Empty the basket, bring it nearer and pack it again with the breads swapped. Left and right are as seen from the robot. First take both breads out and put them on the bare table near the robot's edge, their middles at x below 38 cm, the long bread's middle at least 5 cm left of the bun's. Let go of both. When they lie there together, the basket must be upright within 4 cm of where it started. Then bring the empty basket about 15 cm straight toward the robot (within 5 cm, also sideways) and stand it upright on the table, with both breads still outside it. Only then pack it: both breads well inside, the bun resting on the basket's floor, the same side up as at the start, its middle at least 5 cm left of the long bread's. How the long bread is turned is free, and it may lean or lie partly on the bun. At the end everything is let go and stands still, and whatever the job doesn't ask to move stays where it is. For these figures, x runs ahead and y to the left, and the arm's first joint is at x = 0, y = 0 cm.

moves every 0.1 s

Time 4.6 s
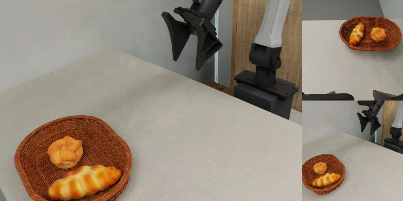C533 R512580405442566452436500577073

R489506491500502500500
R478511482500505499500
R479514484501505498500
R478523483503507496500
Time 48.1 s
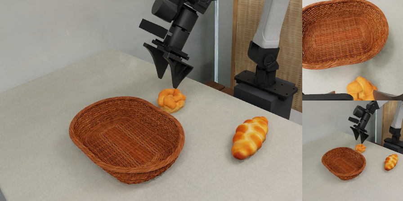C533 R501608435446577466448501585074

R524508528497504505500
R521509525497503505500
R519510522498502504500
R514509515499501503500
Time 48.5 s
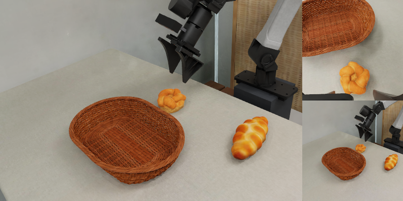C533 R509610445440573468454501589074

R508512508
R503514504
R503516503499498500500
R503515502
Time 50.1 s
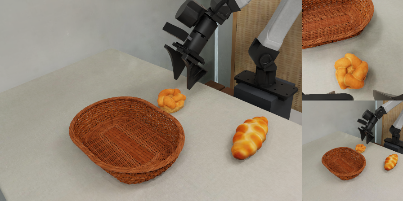C533 R512619448438571467454501589074

R500502500
hold
hold
hold
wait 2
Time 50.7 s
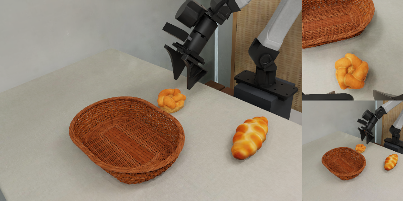C533 R512619448438571467453501588074

hold
hold
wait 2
R497506495500503500500
R495511490500504500500
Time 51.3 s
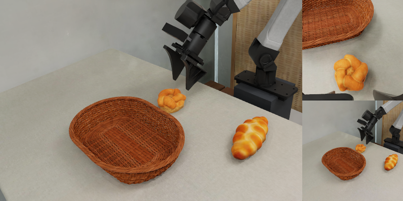C533 R510619448437570467454500589074

R498511492500504498500
R499513493500504497500
R496511494501505499500
R497510493501504499500
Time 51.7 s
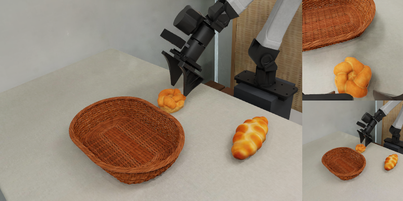C533 R509623445437570468455500590074

R498509495501504498500
R497507496500503499500
R496507497
R497507496
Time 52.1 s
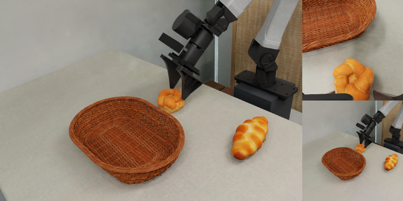C533 R507625444436570469457501590074

R497508495
R497507495
R498505496
R500503497
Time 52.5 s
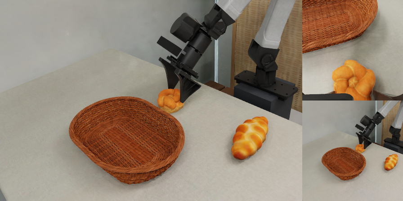C533 R506627444436571469457501590074

R501501498
R501501498
R501501498
R501501498
R501501498
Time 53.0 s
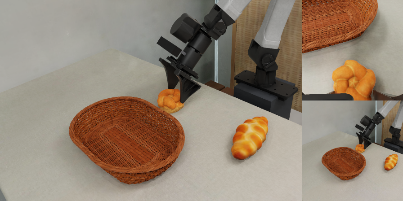C533 R506627444436571469457501590074

hold
hold
hold
hold
